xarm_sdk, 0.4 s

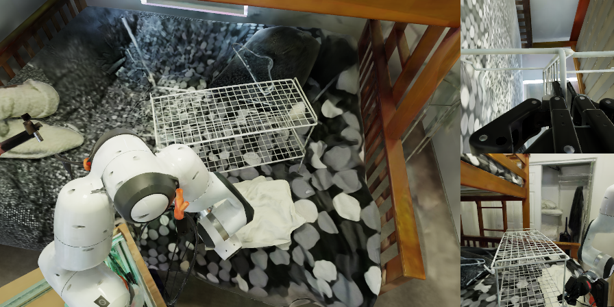R 342 255 203, -8 100 1, 9 -1 100, 8. Camera 203 -330 1146, 31 50 -81, 85 -53 0
arm.set_servo_cartesian([342.4, 254.6, 202.6, 89.2, -4.8, -175.4])
arm.set_gripper_position(76)

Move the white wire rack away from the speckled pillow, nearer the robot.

arm.set_servo_cartesian([335.8, 240.6, 200.9, 88.2, -2.8, -174.7])
arm.set_gripper_position(1)
